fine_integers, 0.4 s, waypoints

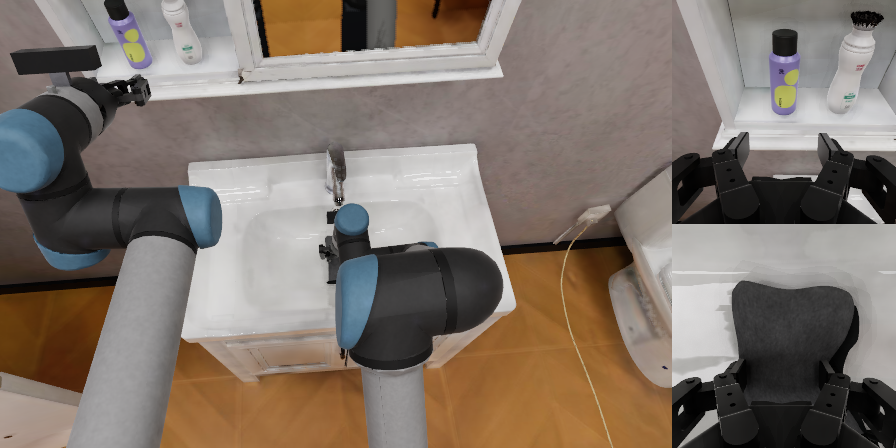R 634 -41 -141, 11 6 -99, 0 -100 -6, 58. L 682 321 498, 87 0 -50, 0 -100 0, 62. Camera 133 19 1005, 47 -4 -88, -9 -100 0
63444,-4063,-14116,-30761,83,-1720,5804,68235,32079,49774,27199,9,15685,6152

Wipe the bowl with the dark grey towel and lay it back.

63500,-15108,-9116,-32443,-495,-3054,1845,68251,32102,49747,27186,-59,15706,6169
